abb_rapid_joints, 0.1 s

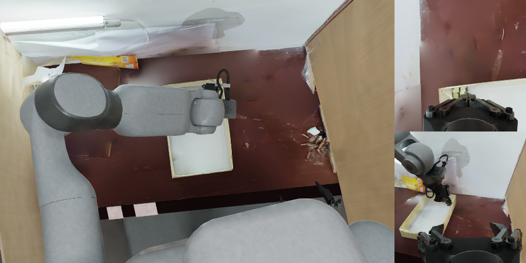R joints 9 -70 -146 140 6 29 10, 125 -219 222, 85 13 -51, 14 -99 -2, 89. L joints -24 -91 107 -86 -65 35 -9, 429 -109 19, 32 -25 -91, -90 22 -37, 0. Camera 123 16 1340, 16 -4 -99, -23 -97 0
T_ROB_R: MoveAbsJ [9.5,-70.5,-146.5,140.4,5.9,28.5,9.8], vmax, fine, tool0;
T_ROB_R: g_MoveTo 89.4;
T_ROB_L: MoveAbsJ [-23.9,-91.2,107.2,-85.9,-65.4,35.3,-9.0], vmax, fine, tool0;
T_ROB_L: g_MoveTo 0.0;

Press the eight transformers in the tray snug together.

T_ROB_L: MoveAbsJ [-23.2,-91.1,106.3,-86.9,-65.4,36.5,-9.9], vmax, fine, tool0;
